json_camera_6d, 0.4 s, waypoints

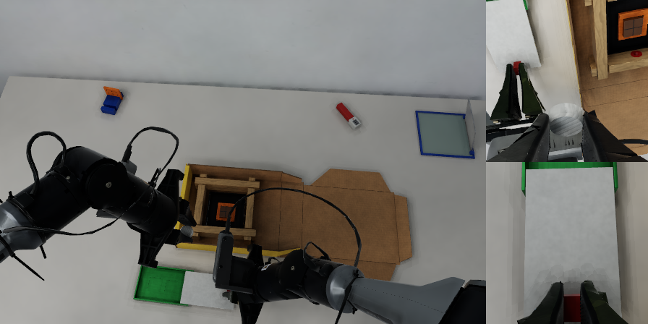R -24 238 761, -51 34 79, 11 -88 46, 10. L -92 109 656, 39 42 82, 23 -91 35, 20. Camera 821, 0 -46 -89
{"right": {"position": [-0.024, 0.238, 0.761], "rotation": [-0.852, -0.323, -0.413, 0.114, -0.883, 0.455], "gripper": 0.010}, "left": {"position": [-0.092, 0.109, 0.656], "rotation": [-0.892, -0.054, 0.450, 0.231, -0.908, 0.350], "gripper": 0.020}}

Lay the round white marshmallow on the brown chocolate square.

{"right": {"position": [-0.024, 0.238, 0.761], "rotation": [-0.852, -0.323, -0.413, 0.114, -0.883, 0.456], "gripper": 0.000}, "left": {"position": [-0.057, 0.059, 0.676], "rotation": [-0.839, -0.210, 0.503, 0.378, -0.889, 0.260], "gripper": 0.018}}
